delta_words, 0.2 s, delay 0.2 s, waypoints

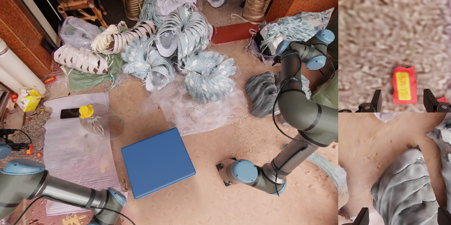R 728 946 672, -12 99 10, 85 15 -50, 88. L -974 1141 172, 0 100 0, 99 0 15, 58. Camera 1172, 0 94 35, 100 0 0

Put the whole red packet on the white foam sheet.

R right 0 tipaway 0 L right 3 down 21 near 3 tipaway 0 open 1
